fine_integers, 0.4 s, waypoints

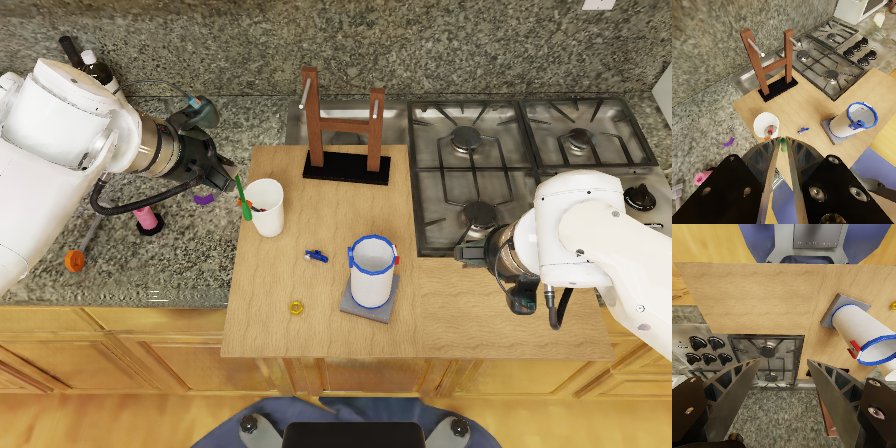R 377 -212 244, 43 0 -91, -1 100 -1, 59. L 473 187 325, 47 -36 -81, -64 -77 -3, 7. Camera -3 -2 877, 57 4 -82, 3 -100 -3
37712,-21207,24403,-208,27025,-54,5886,47252,18736,32525,26437,-9739,8807,663

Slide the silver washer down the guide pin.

37712,-21198,24415,-207,27027,-52,5960,51893,33603,26511,28151,-4865,10900,0
